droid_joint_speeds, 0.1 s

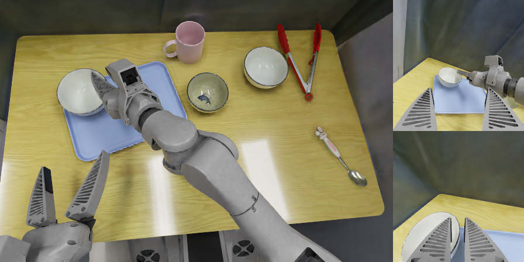R joints -56 7 -37 -94 22 -45 -15, 601 241 83, 70 55 -46, 52 -83 -20, 29. L joints 141 -17 -9 -168 -18 32 -11, 355 255 179, 93 -1 -37, 12 -94 32, 119. Camera 273 63 640, 28 -9 -96, -8 -99 7

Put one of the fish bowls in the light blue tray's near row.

[0.04, -0.08, -0.03, -0.09, 0.22, -0.04, -0.14, 0.75, 0.00, 0.00, 0.00, 0.00, 0.00, 0.00, 0.00, 0.01]
